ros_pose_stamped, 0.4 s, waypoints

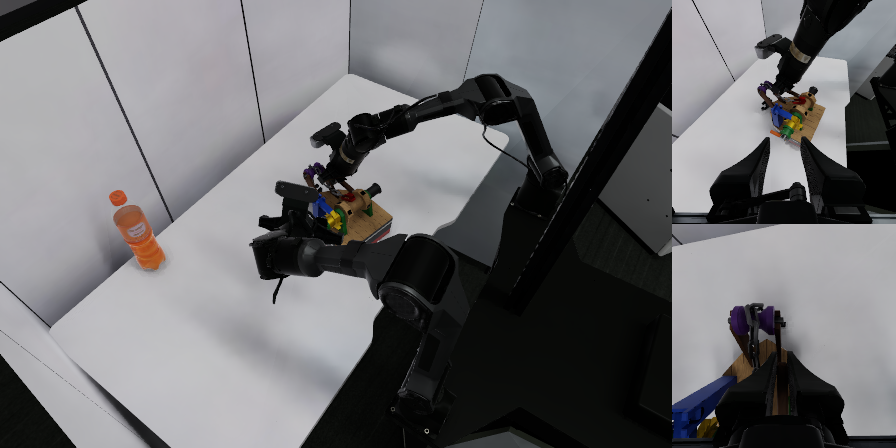R 421 -36 118, 41 -9 -91, -23 -97 -1, 11. L 341 165 210, 26 -77 -58, -95 -32 -1, 39. Camera -38 620 937, 36 -51 -78, -82 -57 0
right_pose: {position: {x: 0.4210, y: -0.0358, z: 0.1180}, orientation: {x: 0.970, y: -0.113, z: 0.214, w: 0.021}}
right_gripper: {position: 0.0110}
left_pose: {position: {x: 0.3410, y: 0.1651, z: 0.2097}, orientation: {x: 0.721, y: -0.520, z: 0.374, w: 0.266}}
left_gripper: {position: 0.0389}

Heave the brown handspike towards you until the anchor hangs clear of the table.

right_pose: {position: {x: 0.4068, y: -0.0345, z: 0.1561}, orientation: {x: 0.965, y: -0.114, z: 0.235, w: 0.027}}
right_gripper: {position: 0.0051}
left_pose: {position: {x: 0.3411, y: 0.1650, z: 0.2098}, orientation: {x: 0.720, y: -0.520, z: 0.374, w: 0.265}}
left_gripper: {position: 0.0395}
